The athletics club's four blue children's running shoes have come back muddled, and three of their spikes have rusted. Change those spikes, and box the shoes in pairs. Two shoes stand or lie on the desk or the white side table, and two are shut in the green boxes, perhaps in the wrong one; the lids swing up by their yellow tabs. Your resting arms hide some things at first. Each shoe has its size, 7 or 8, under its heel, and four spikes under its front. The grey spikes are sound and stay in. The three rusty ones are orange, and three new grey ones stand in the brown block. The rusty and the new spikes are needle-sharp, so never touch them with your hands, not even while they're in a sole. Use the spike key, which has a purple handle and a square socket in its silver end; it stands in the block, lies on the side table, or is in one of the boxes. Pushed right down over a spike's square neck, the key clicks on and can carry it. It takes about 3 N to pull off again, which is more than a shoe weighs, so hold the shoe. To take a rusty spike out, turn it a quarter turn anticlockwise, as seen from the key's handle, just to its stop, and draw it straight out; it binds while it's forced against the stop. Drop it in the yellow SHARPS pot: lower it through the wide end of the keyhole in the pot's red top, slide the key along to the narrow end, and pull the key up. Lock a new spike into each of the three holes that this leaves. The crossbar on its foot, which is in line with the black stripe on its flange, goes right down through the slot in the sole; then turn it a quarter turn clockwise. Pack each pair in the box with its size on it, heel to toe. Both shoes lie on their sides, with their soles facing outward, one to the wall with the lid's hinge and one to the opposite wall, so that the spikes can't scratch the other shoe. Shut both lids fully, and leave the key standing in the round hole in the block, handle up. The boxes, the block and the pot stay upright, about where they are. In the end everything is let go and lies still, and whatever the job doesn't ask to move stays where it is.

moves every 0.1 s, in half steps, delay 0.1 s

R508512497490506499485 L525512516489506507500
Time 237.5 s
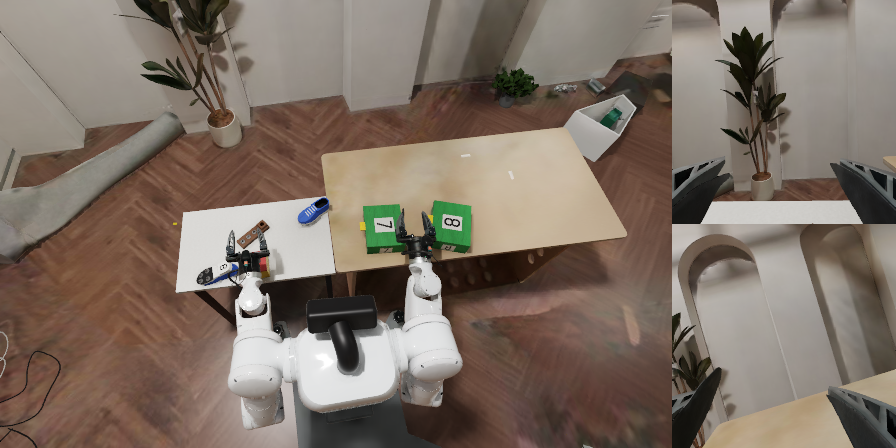C562 R559777413491482598595529514080e554783269 L409782398480493598598507520080e441782255

R518524496478514498485 L547522533477512514500
R511514495484510498491 L538508526485510511500
R508514497486508497483 L540504526487510511500
R516528498478512496484 L551520533479514514500
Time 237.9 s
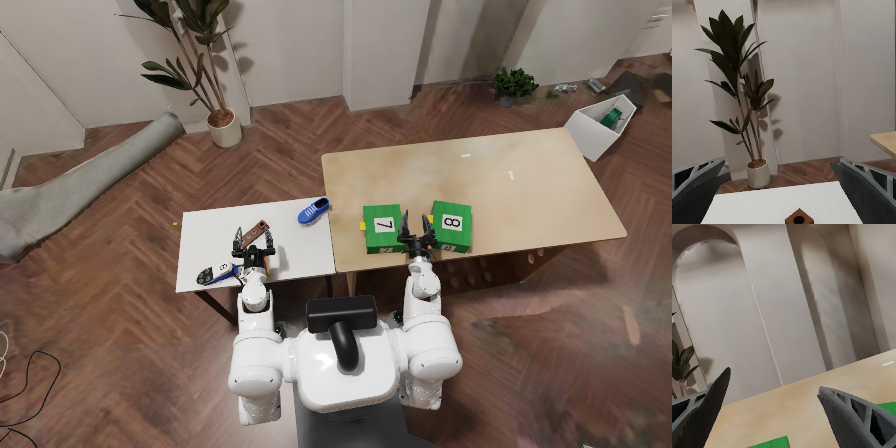C562 R562782413498495600596528503059e552783267 L416787403487506599598517512080e438782258

R510518497486510499491 L541506528485512509500
R508516499486510499483 L537504528487512511500
R514530499478512496484 L549518535481516514500
R510516501486508499491 L537510528487512509500
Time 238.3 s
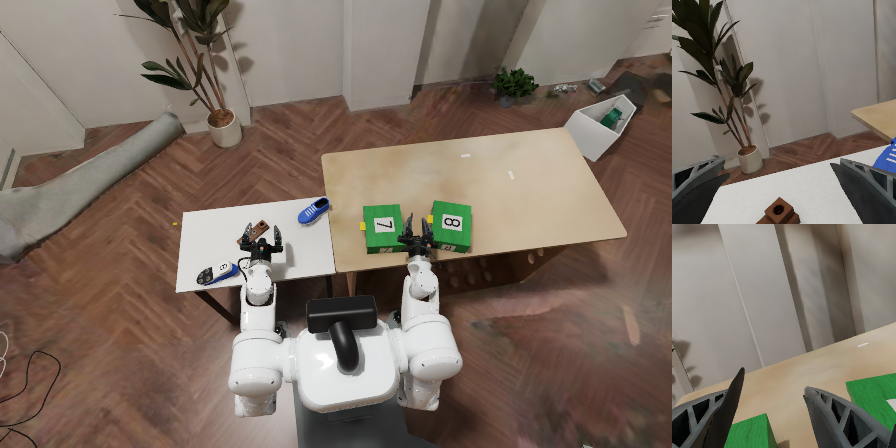C562 R565787412506507600596526493040e551783267 L424790408494517598597525502080e435782262

R510514503486508499483 L537510528487512511500
R516528506478512498484 L549522533479516514500
R510516505486510497491 L537510528485512511500
R507516507486510497487 L535508530487514511500
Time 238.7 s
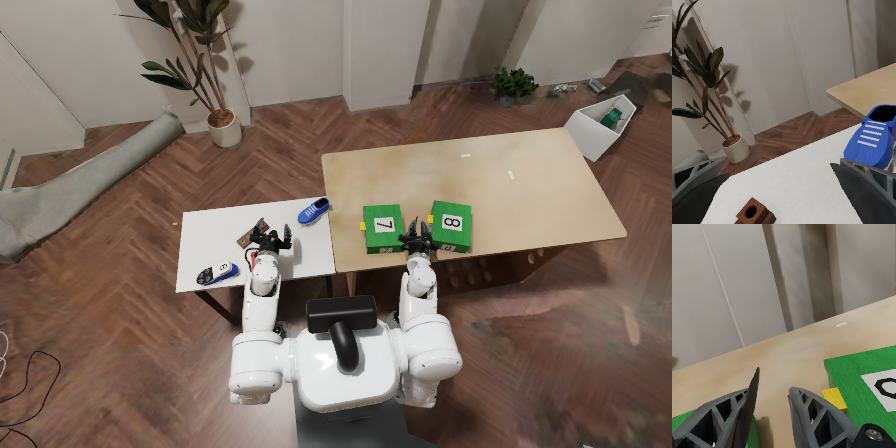C562 R568792413514521597596522482021e549784270 L433794414502529596594532488080e430782271

R513532507478512498488 L549522535481518512500
R507518507486508499493 L536510528489514509500
R509522509486508499492 L535508530489514511500
R513540509478512498494 L547522533481520514500
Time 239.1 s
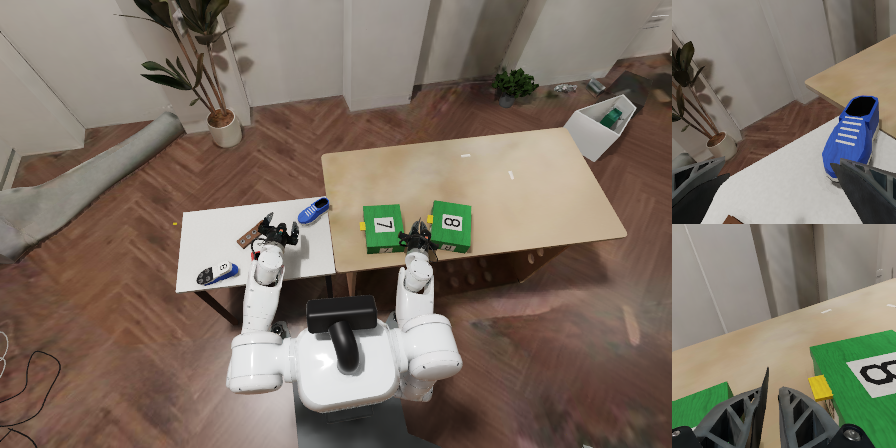C562 R570797413520531593595518474003e547784273 L440797418509539592590536476080e427781279

R509524509484508498500 L537510528487514509500
R507526511484508498500 L533508531489514509500
R515540511478512498500 L547522535483520512500
R507526513486508499500 L533510529489516509500
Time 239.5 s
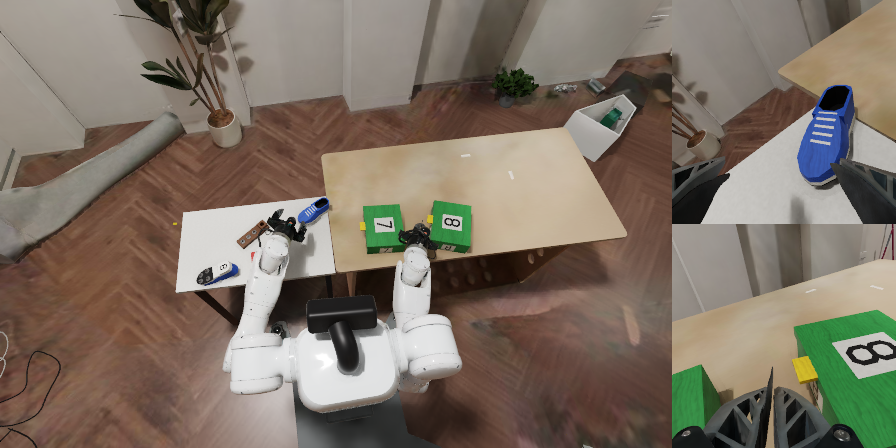C562 R573805415528545584592511463000e544785280 L451803424518552583583538458080e424779290

R507526515484508498500 L531506531489516509500
R513544513476512498500 L543522532483522512500
R507528515486508501500 L533510529489516509500
R509526515486506499500 L527506529491514507500
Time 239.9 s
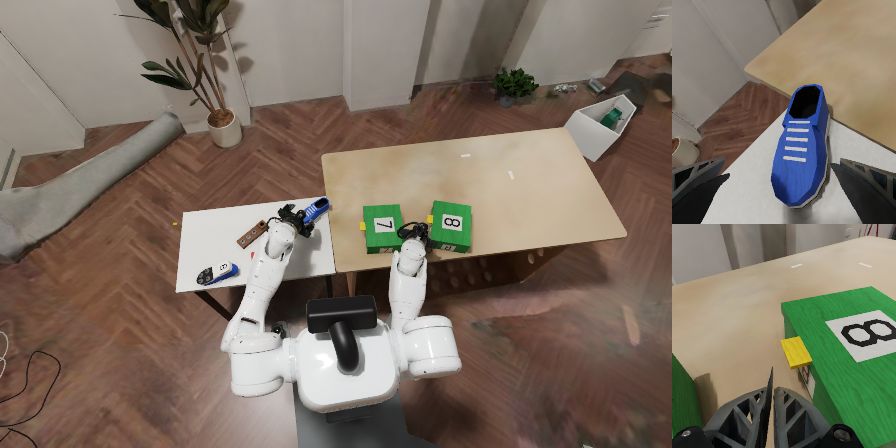C562 R575811417533554578590506457000e542785287 L458805429524560577575539446080e423775301

R513536513482508498500 L534514525489516507500
R510532517484508498500 L537512530489518507500
R505518511492506499500 L522504520493510505500
R502506504 L514502517496508504500
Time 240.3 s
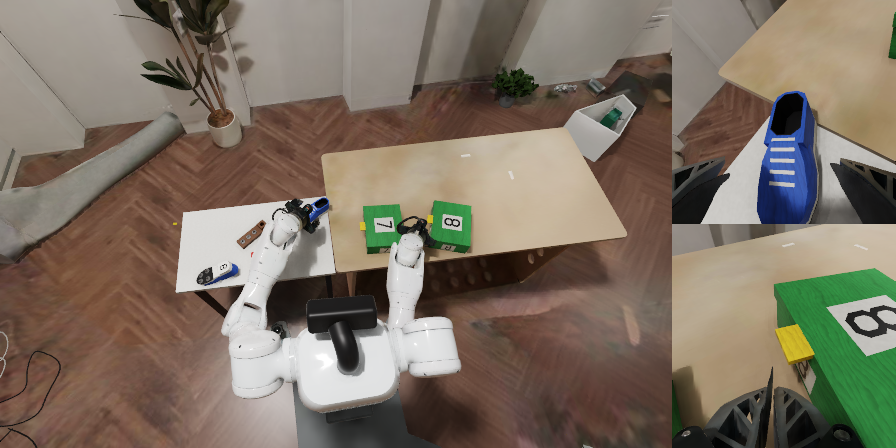C562 R577817419537561570588500453000e540784294 L464808433529566569567537436080e423770310

L519506514496510504500
L519506514496508504500
L517504512496506504500
L513504511496506502500
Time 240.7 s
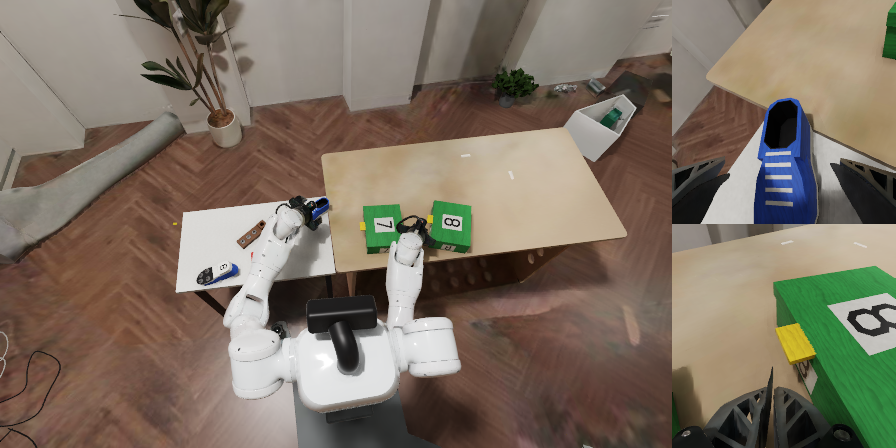C562 R577817420538561569588500452000e540784295 L467810436531570565562536431080e425767316

L513502511496506502500
L511502509496506502500
L513502509498506502500
L507502507
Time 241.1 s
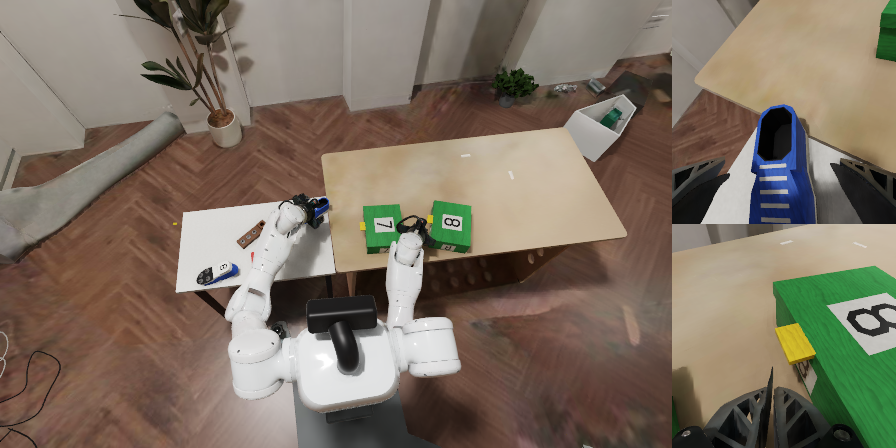C562 R577817420538561569588500452000e540784295 L470811437533572561559535427080e426765319

L506500505
Re510502501
Re510502501
hold
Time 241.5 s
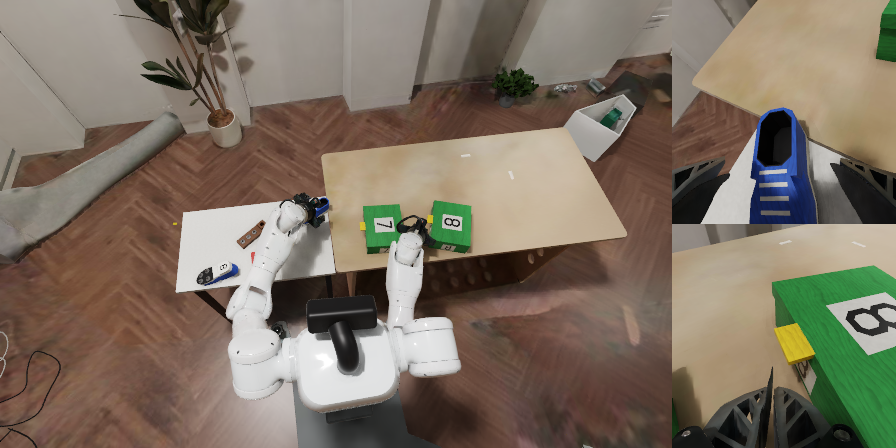C562 R577817420538561569587500451000e540784295 L470811438533572561559535427080e427764320

hold
hold
hold
hold
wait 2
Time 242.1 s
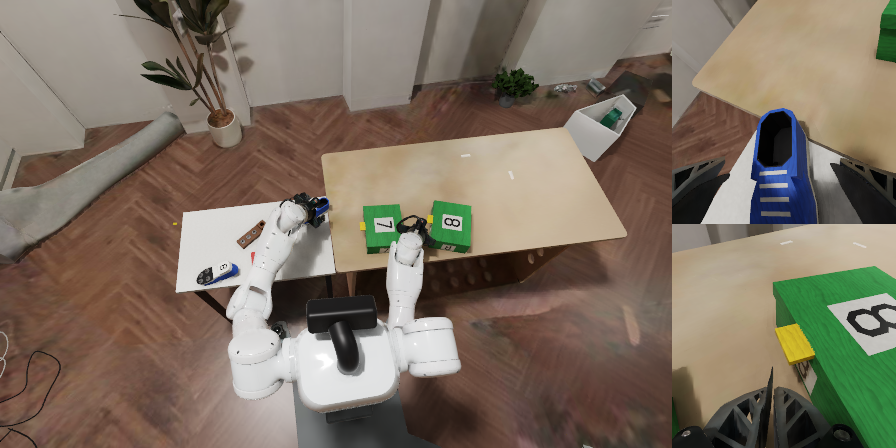C562 R577817420538561569588500452000e541784296 L470811438533572561559535427080e428764321

R511514511 L505518515498500504487
R522530522500498500500 L509536531493500505487
R528530527 L514542538496498504491
R528520527 L514536538
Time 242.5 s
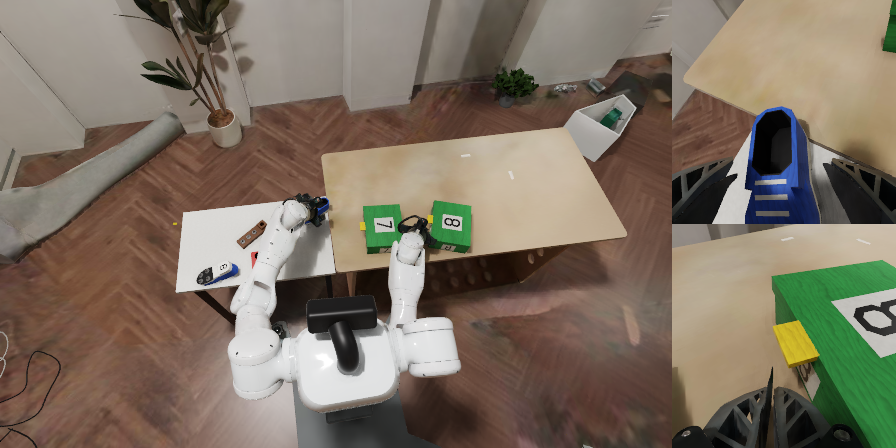C562 R580822423537561569588500453000e543784298 L472816443531574560558535426067e432762325

R514494517 L514530525
R505472507 L508522517
R500444504498500504500 L503510510500500502460
R500426504493500505500 L502504504498500502460
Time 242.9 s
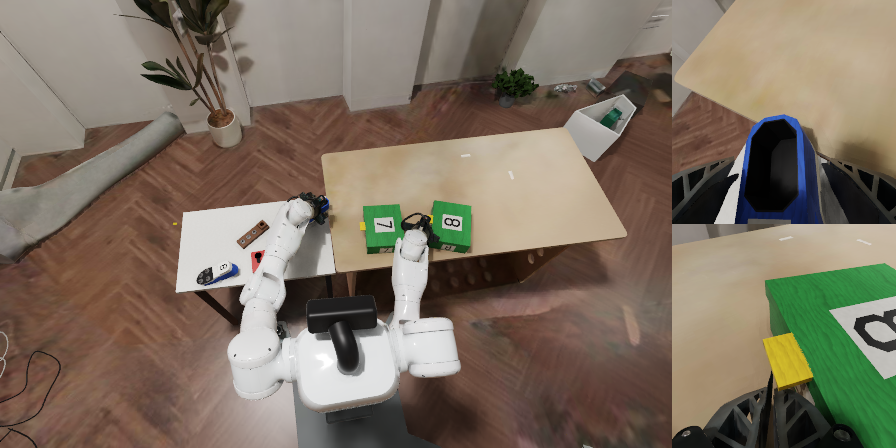C562 R582819424537564568588499453000e545783301 L474822446531575559558535426053e437759329

R501440508 L500498502500500500460
R505440509500502502500 L498500500500500500460
R510436501496500504500 L498500500500500500460
R514420505498500504500e554492525 L498502500500500500460
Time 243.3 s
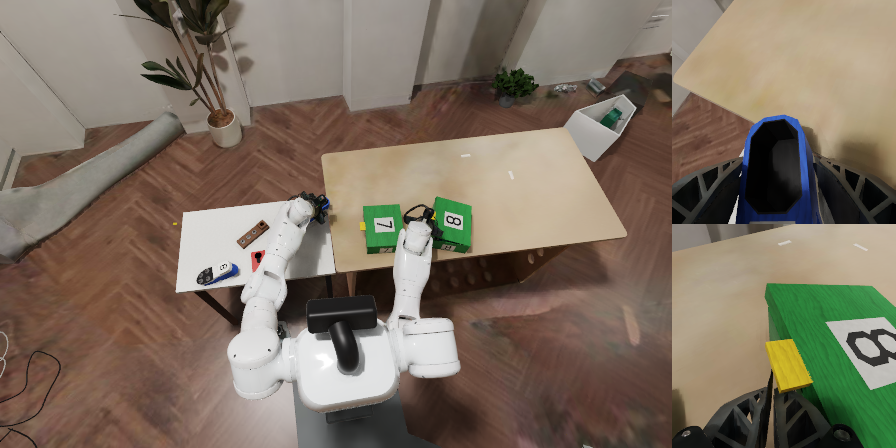C562 R582808424535567565588499453000e548782305 L474821447531575559558535426051e438758330

R524422502498502504500
R534420499496500500500
R538418500494498497500e630464525
R557410497494498497500e630448529 L498472500
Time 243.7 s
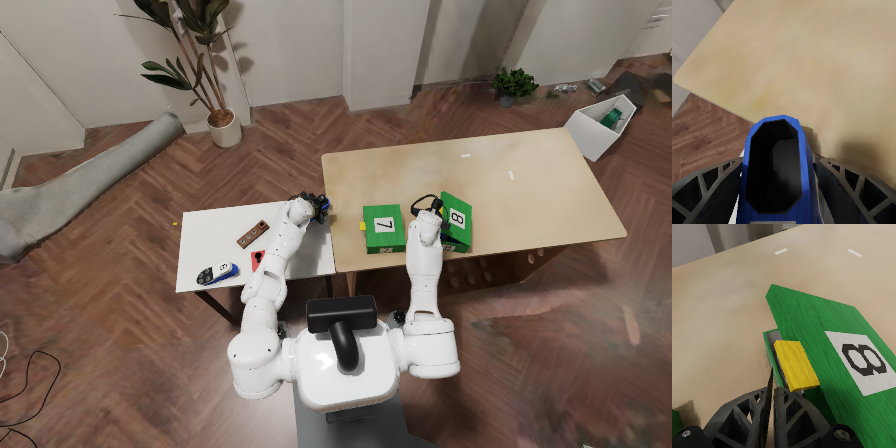C562 R586796423532572562588502452000e564778309 L474821447531574559558535426051e437758330

R573406495494500499500 L498442500
R579418494494502499500 L500450502502500500460
R571436495496500502500e585442510 L504474504504500500460
R567452492496500500500e576444501 L502492502502500500460
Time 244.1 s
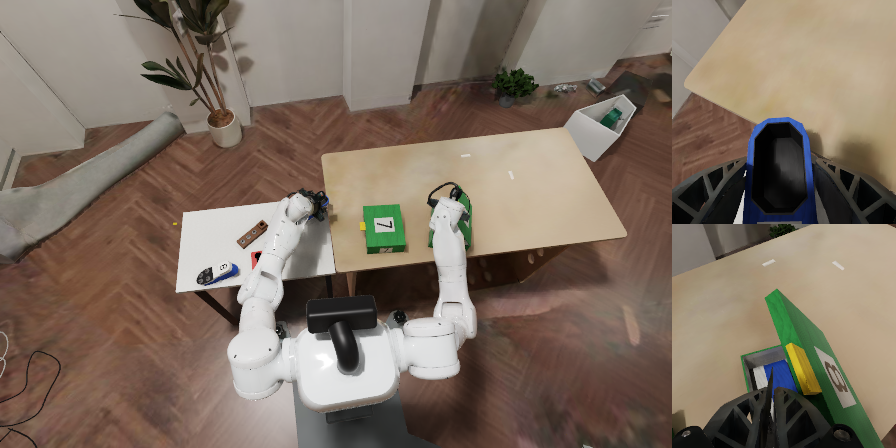C562 R599782422529576558588502453000e584768313 L474814446530575559558535426046e436758329

R573462489494502499500 L502496502500500498460
R573470489494502501500 L502494502
R573472489494502501500e563438488 L504494502
R575480489494502501500e564434482 L504494504
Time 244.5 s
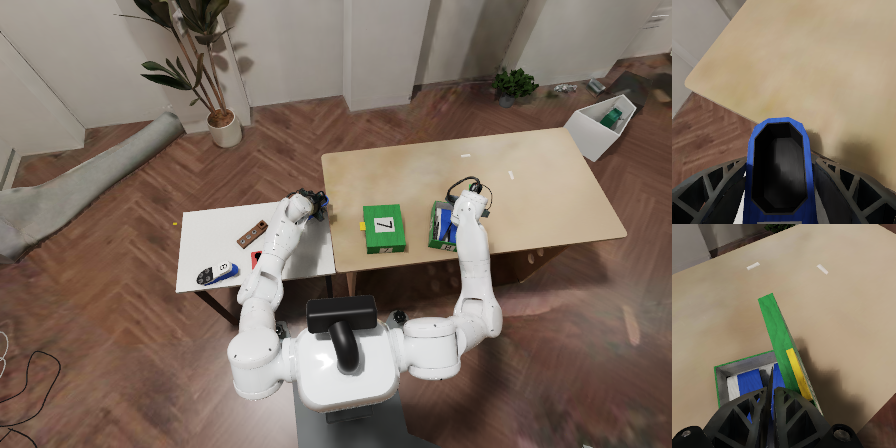C562 R612776419528579555588501453000e597757312 L474815446531575559558534426046e435758329

R580488488494502501500 L504494502
R574494487494502501500 L502496502
R565498488494500503500e544438482
R559502490494500501500e540438484
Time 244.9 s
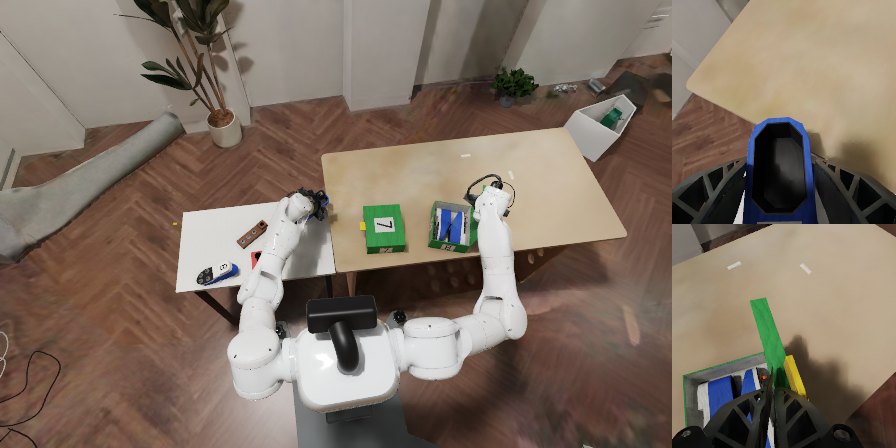C562 R623775418526581552588501453000e605748309 L474814447531575559558534426046e435758329

R555502489494502499500
R533502493
R504492500e515470495
R486486503e514466497
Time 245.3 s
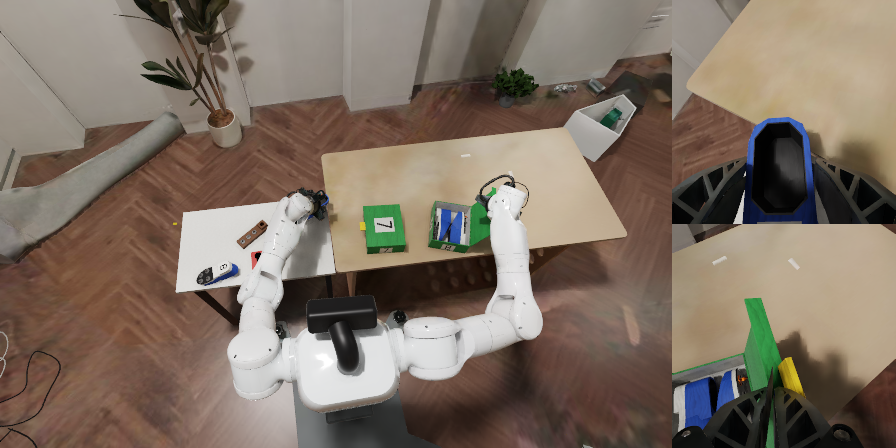C562 R631776416526583549588501452000e610740307 L474814447531575559558534426046e436758330

R483484504
R483486504
R483488506e508474501
R481490506e510470499
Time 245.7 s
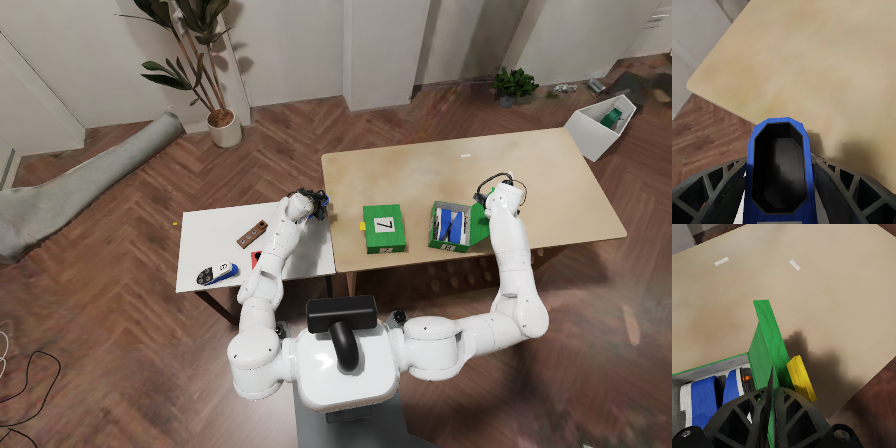C562 R628774417526583549588501452000e612736307 L474814447531575559558534426046e436758330

R490486503
R485486505
R489490505
R492496503e504488500
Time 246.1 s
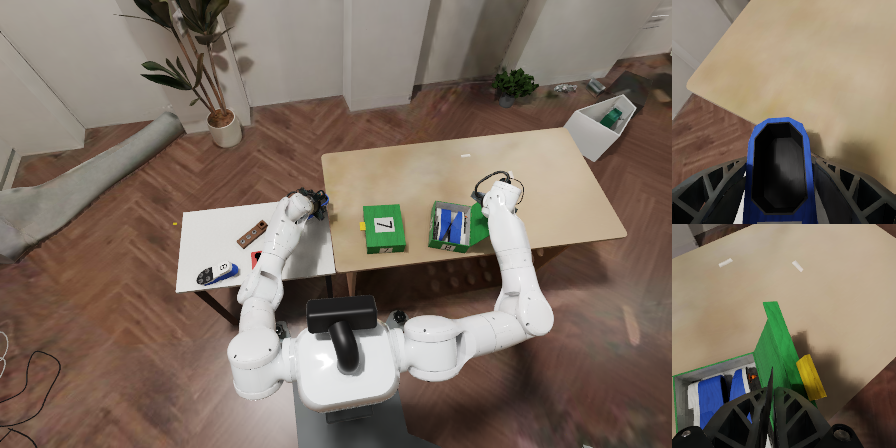C562 R627772417527583549588500452000e613733307 L474814447531575559558534426046e436758330

R494498501e504488498
R498496502
R498496504
R498498502
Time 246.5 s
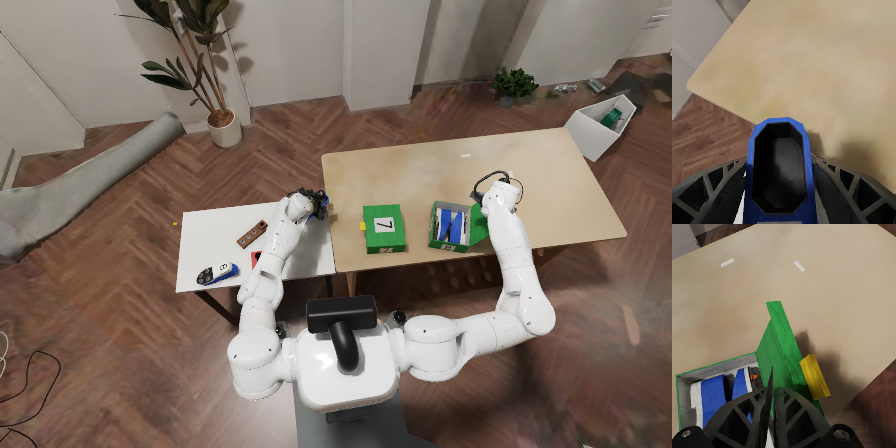C562 R626772417526583549588500452000e613731307 L474814447531575559558534426046e434759328

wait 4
L503500474513506509490
L507500448524514518490
L507512428526516523490
L505514426526514523490
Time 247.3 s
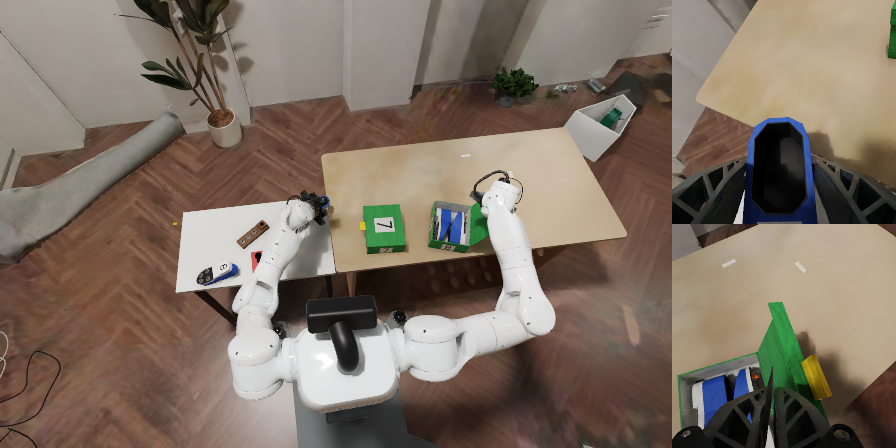C562 R626772417526583549588500453000e613731307 L475812441529570566551547428046e430764322

Re506480499 L505510428528514523490
Re506476497 L507512426526514525490
L507512426526512527490
L509508427526512527490
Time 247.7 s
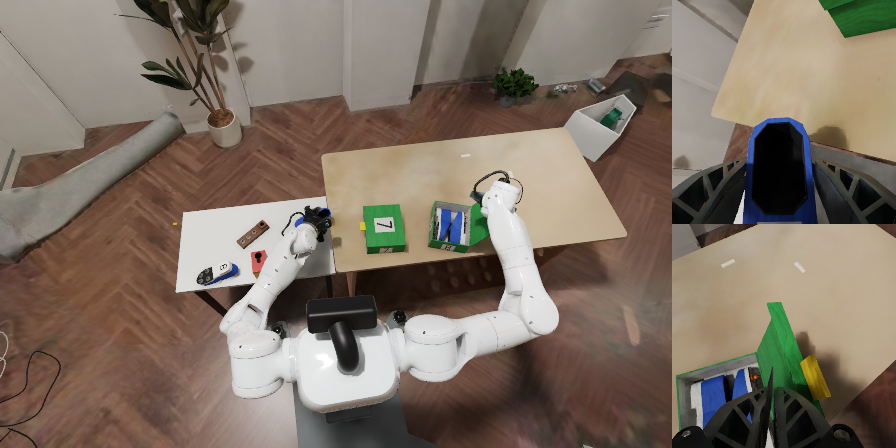C562 R626772417527583549588500452000e614729307 L476812427524558578532571437046e421771306

L509510427524512526490
L507510428524510526490
L507508428523508528490
Re504482498 L509510427523508528490
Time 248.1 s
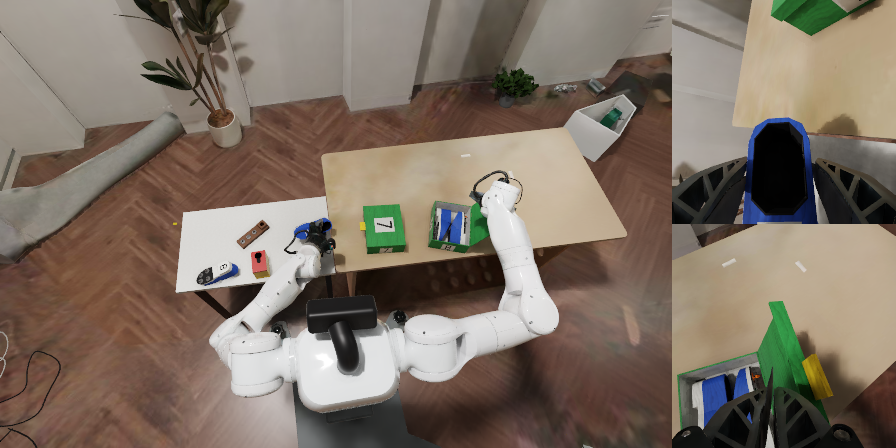C562 R626772417526583549588500453000e614728307 L477812415519547586513586450046e415773296

Re504482498 L511508427523508528490
R504498498 L509510427523506530490
R470506499506498499500 L507520448514504519490
R442518496510494497500 L505534472505504507490
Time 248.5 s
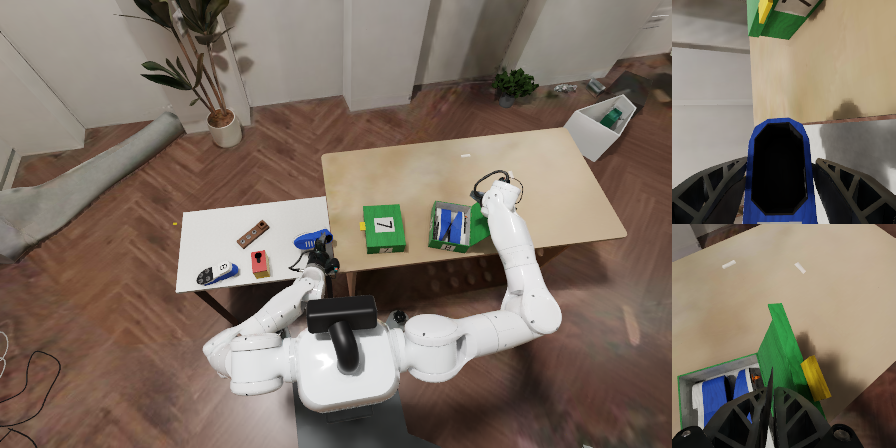C562 R624772418527582551588501452000e615727306 L479814402515536592495593464046e412773289

R426526493511490495500 L499534488504502504490
R453520491504494496500 L499526490
R453522491504494496500 L503518492
R442520494510496497500 L500514496
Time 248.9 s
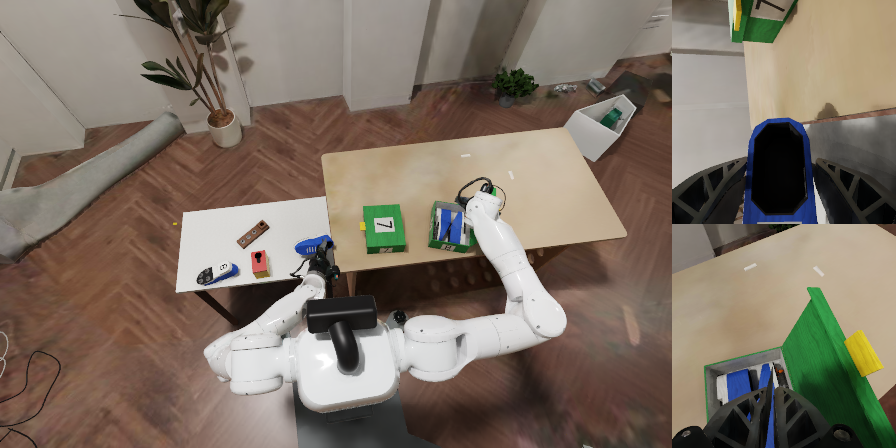C562 R613774417526577558590502456000e616725303 L479818401515535592493594465046e413774287

R427530491510492497500 L500516496
R451522491504494496500 L500512498
R451524491504494496500 L500506498
R440524494510494497500 L500502496
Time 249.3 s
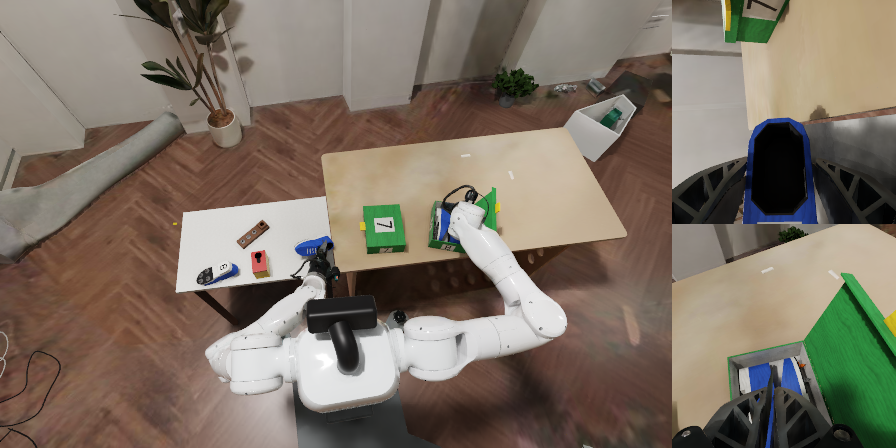C562 R602777417527572564591503459000e616726302 L479820401515535592493593465046e414775286

R423534488510492499500 L500500496
R447526491504494498500
R446526493504494498500 L500500496500498500516e507506491
R438524494508494497500 L500500496500498500516e507506491
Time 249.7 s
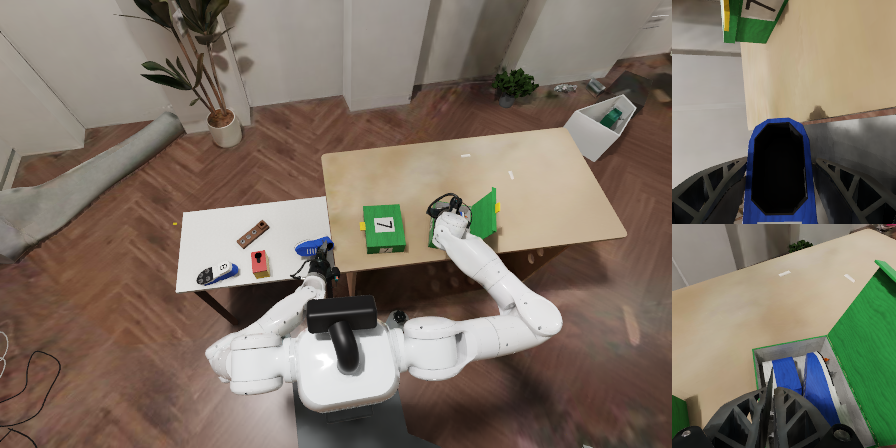C562 R591781416526567569593503462000e615730303 L478821401514535592492594465046e414775286

R421534488510492497500 L500500496500500500514
R445526491506494499500 L498502498
R445530491504494498500 L497502490
R438526496508496497500 L498502482
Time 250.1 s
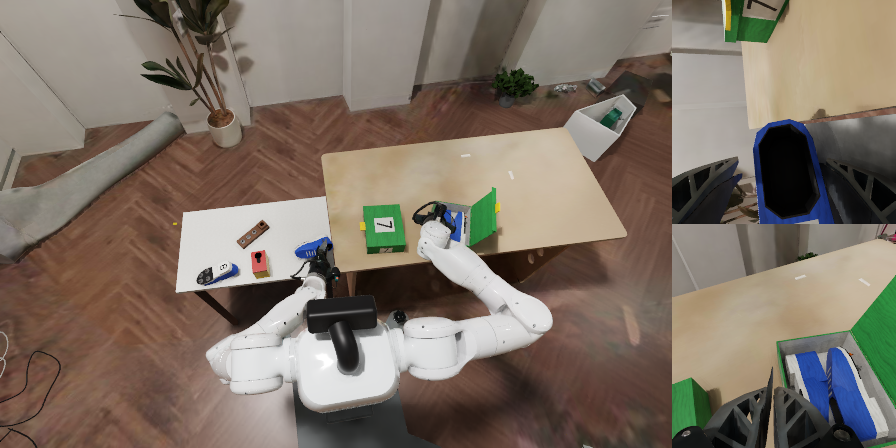C562 R580784415526562575594503465000e612737305 L479820400515535592493594466060e414775285

R417536490508492499500 L496502476
R442526492504494500500 L498502482
R445528491504494498500 L498502484
R436526494508494497500 L496498482
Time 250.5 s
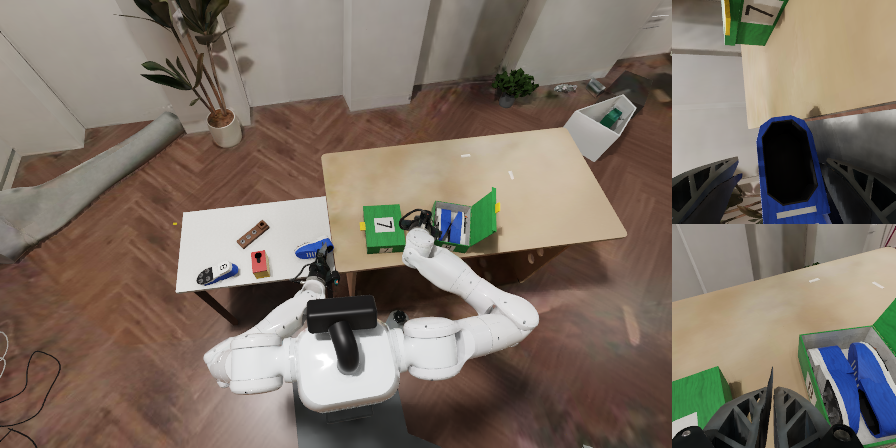C562 R570788414524558578595504468000e608744307 L478820397515535592493594465060e413775283

R417538488508492499500 L494498477
R442526492506494499500 L496500483
R444528493504494498500e472540503 L497484486
R438528494509494495500e463548504 L496466483
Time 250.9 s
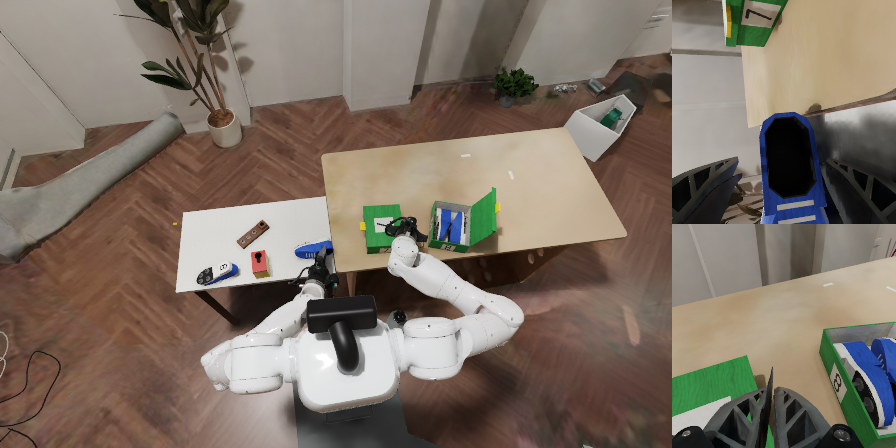C562 R558792413523552582595504471000e603752309 L478820394514535592493594465060e411774281

R419538488506492497500 L498456480e486492479
R443530490504494498500 L497472486e496498478
R444526495506494499500 L489472489498500500500
R436528496508494497500 L481464490496500500500
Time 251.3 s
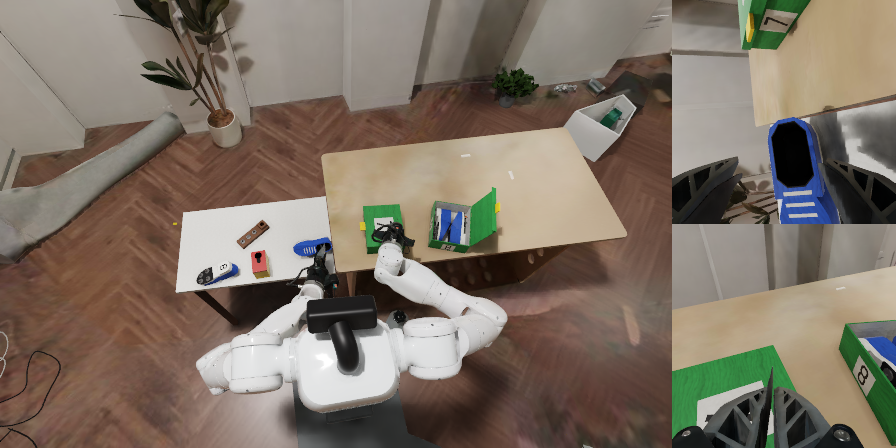C562 R547796412523545586596503473000e595761309 L477812390515536592493593465060e408772278

R419536490506490497500 L475450490496498500500
R442524494504492496500e462534496 L483466492
R442522494506494497500e457536492 L470472499494500499494
R434530494508494497500 L450476501490500499494e470474481
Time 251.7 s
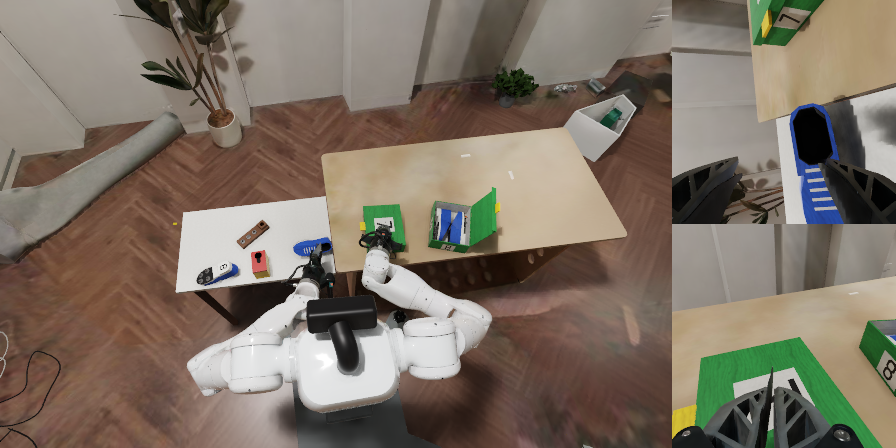C562 R537800411521541589597502476000e588767310 L474806389515539591493592462059e404769277

R419538490508492497500 L435462506490500499500e464466478
R442526492506494497500 L456480500492498499500
R440522494506492497500e456524496 L453480504494498499495
R432522497508492497500e446528493 L448484501488500499495
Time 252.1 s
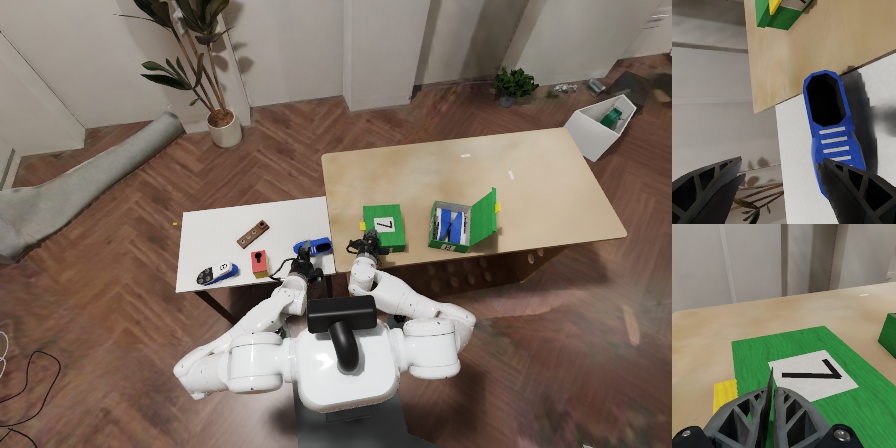C562 R525805411521534592597501478000e577774309 L464801389516545588495589455053e397762274

R423534490506492497500 L437476504490500501500
R440524494506494497500 L453480504494500501500
R458522496504494498500 L462484502494500501495
R472518501504494498500 L466488501492500499495
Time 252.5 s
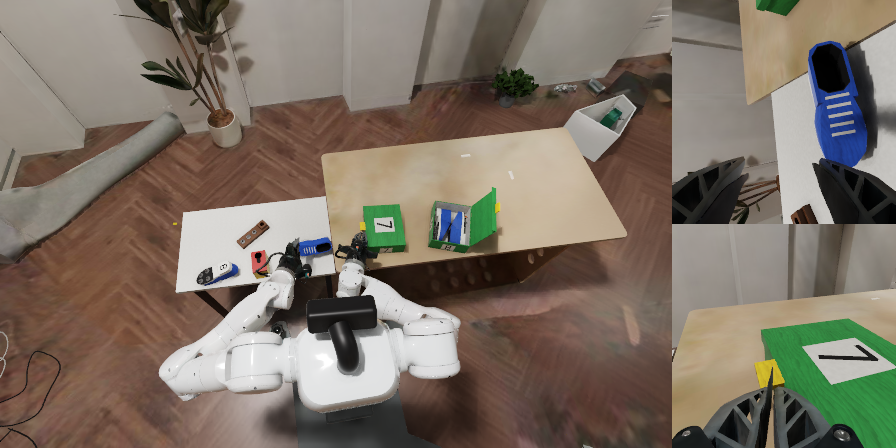C562 R516811409520531593598501479000e569778307 L454797390516551585496586449049e392756273

R476518500504494498500e481510488 L466486503
R478514500504494498500e483510486 L472490501496500502500
R482516496 L478494500496500502500
R482510500 L482494500496500500500
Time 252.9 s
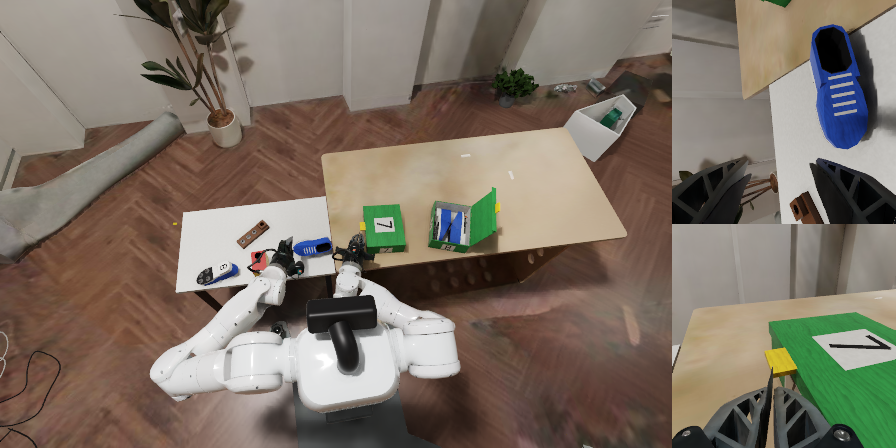C562 R514814409519530594598501479000e566780306 L449795390516553583496584446046e389752273

R480506502502494498500 L484494500
R480506500502494498500 L484494500496500500500
R480506500504494498500 L484496500
R480504502504494498500e490504495 L486494501
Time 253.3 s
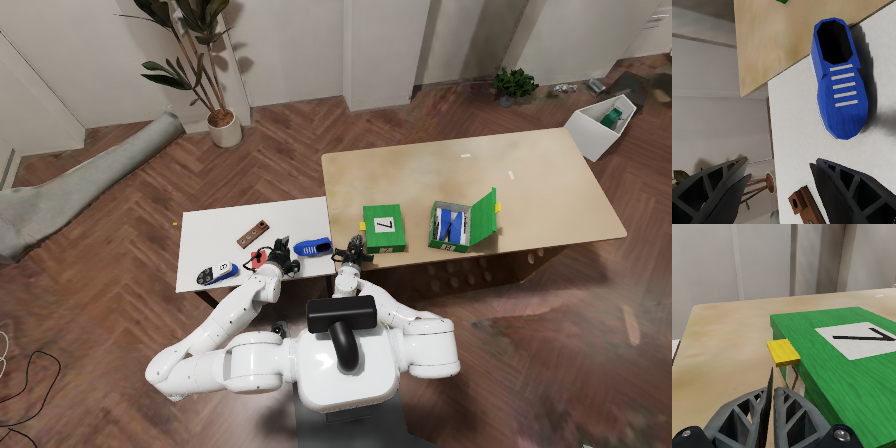C562 R513816409520529594598500479000e564780305 L447794390517555582497583445046e387750272

R482502502502494498500e492504495 L490498499
R488500501
R488498501
R486496501
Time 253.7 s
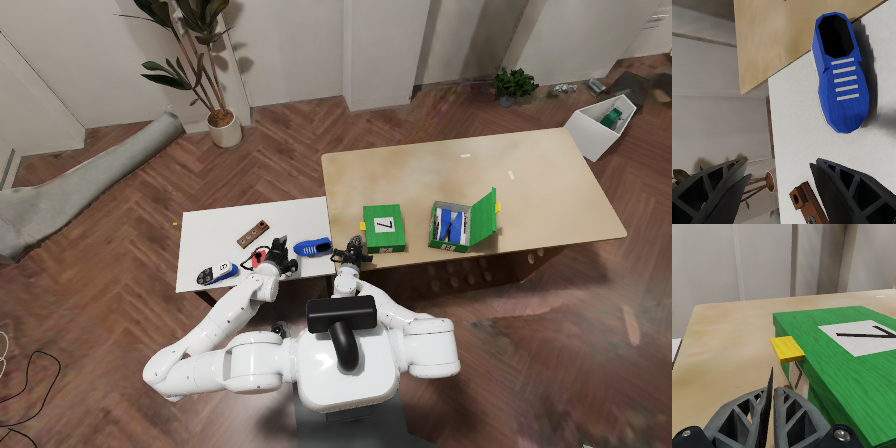C562 R512817409519529594598500480000e563781304 L445794390516555582497583444046e387748272

R486496501
R492496503
R496498502
hold
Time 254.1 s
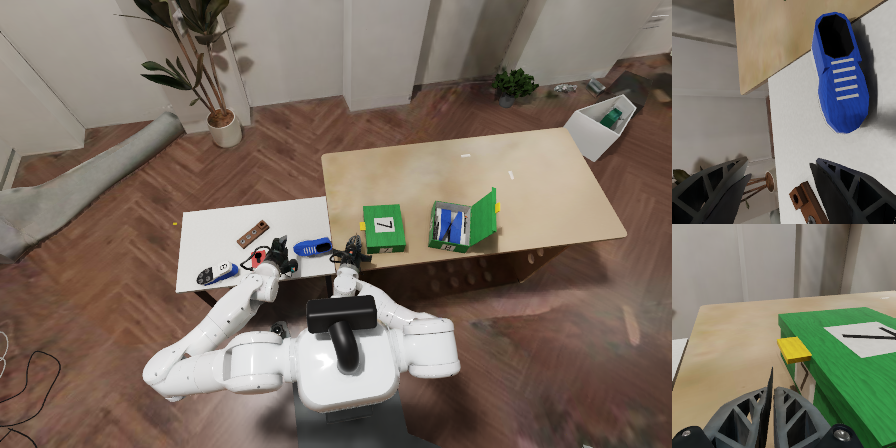C562 R511816409518528594598500482000e563781305 L445794390517555582497583444046e387748272

hold
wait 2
R508510517
R517520532
R522516538
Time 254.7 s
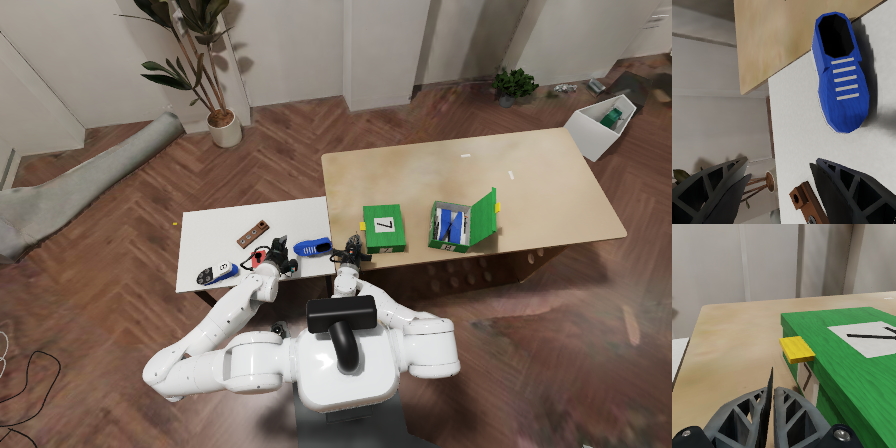C562 R512818412517528595598500483000e563780306 L445794390516555582497583444046e387748272

R519508536
R510486521
R503472508
R500448502496498504500
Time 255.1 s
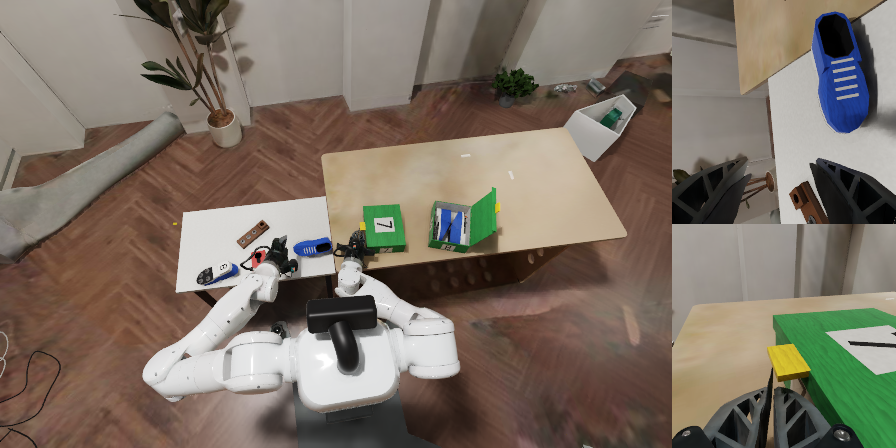C562 R514817416517528595598499482000e564779308 L445794390516555582497583444046e387748272

R504430502494500503500
R514406503494500503500
R520400504492500503500
R535396507492500503500e523496494
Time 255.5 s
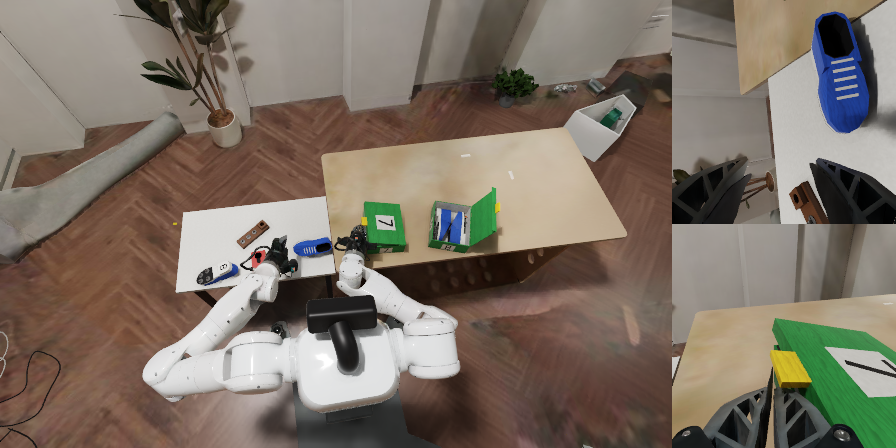C562 R516802416516535592599499483000e569778308 L445794390516555582497583444046e387748272

R543398508491500505500e517498492
R560412504489502505500
R572416505492502503500
R582426508492502503500
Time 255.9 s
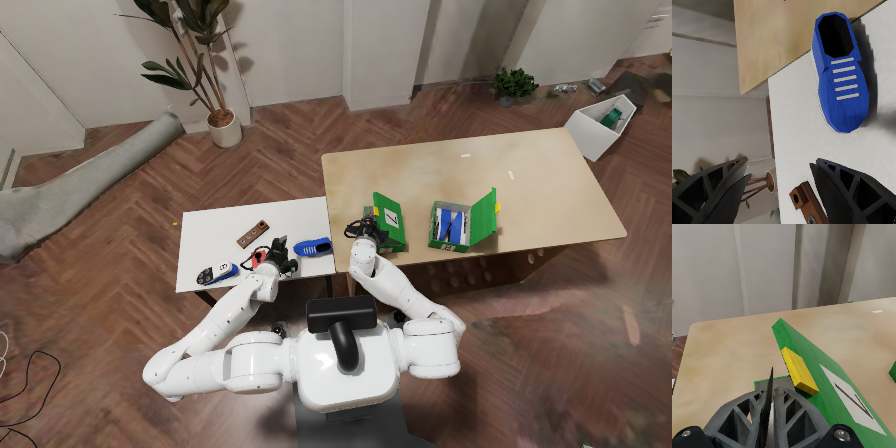C562 R527785417515543589599500483000e574776308 L445794390516555582497583444046e387748272

R590434509492502503500e529490489
R588450508492502501500e526492484
R580470506494502503500
R568480505494502501500
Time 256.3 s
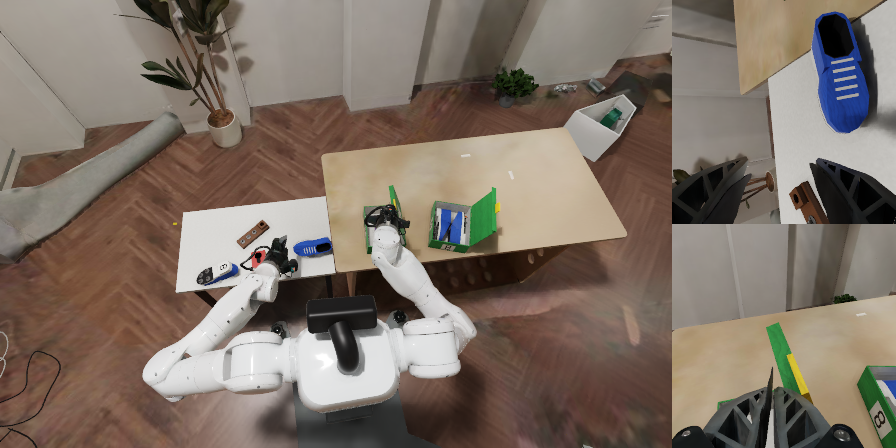C562 R543776419514549586599500483000e581773307 L445794390516555582497583444046e387748272

R570486503494502501500
R574492503494500501500
R570496503494502499500
R564500502494502499500
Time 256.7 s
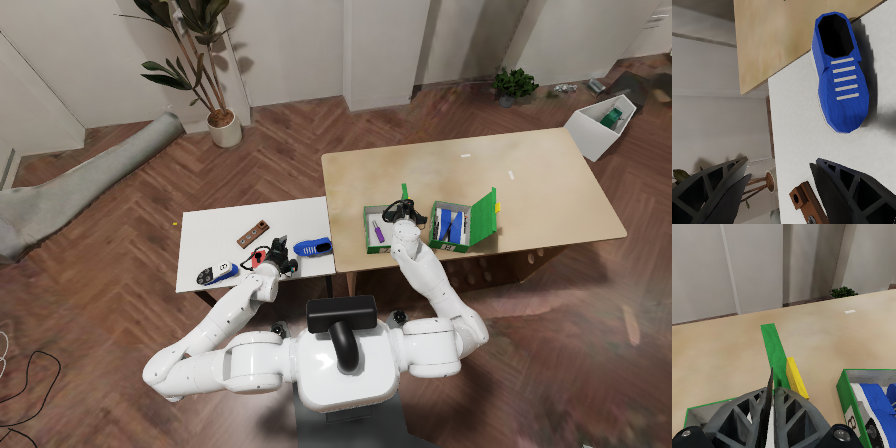C562 R556774420514553584599500483000e588769305 L445794390516555582497583444046e387748272

R554506503492500501500e549462493
R554506503494502501500e551458495
R534500503
R488486497
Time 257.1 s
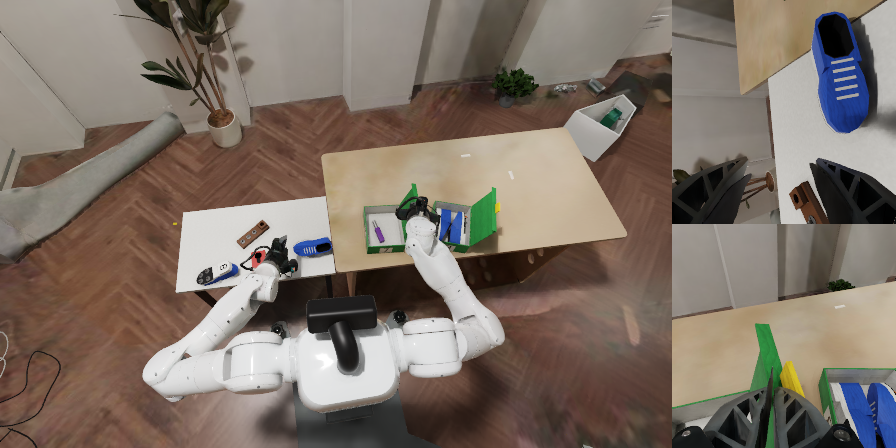C562 R564774420514556582598501483000e594765304 L445794390516555582497583444046e387748272

R452474493
R454474498e487500529
R478488502e503492514
hold
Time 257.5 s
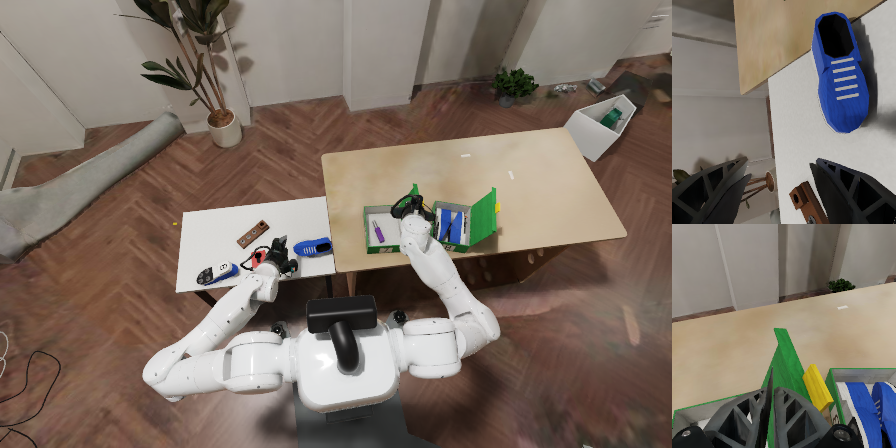C562 R559771420514556582598501482000e592765307 L445794390516555582497583444046e387748272

hold
hold
hold
R482526494488492497514 L519508508487502509486
R467552489476484496509 L539516514476504518486
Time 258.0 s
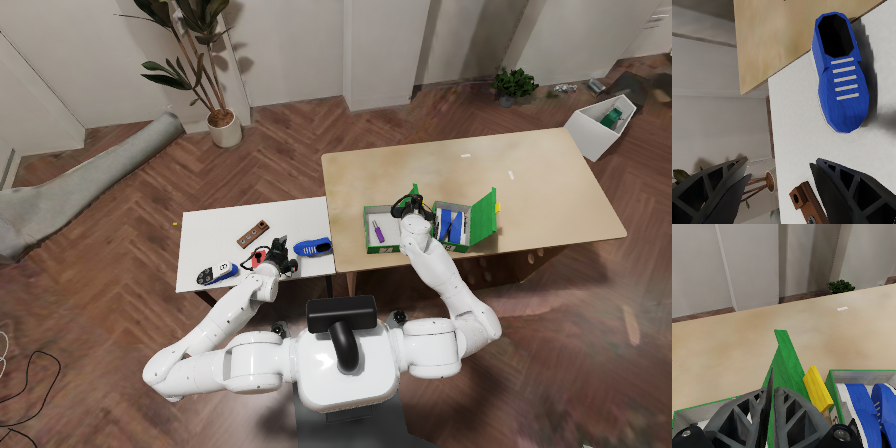C562 R558773419513558580599499485003e593764308 L446796389515560578493580440040e388750275

R475538492484488498506 L534498521489502511492
R476536494486488499508e521472516 L534496523489504511487
R467554491478484498509e524464524 L536514518476506518487
R482538494484488494506 L534498521487504509492
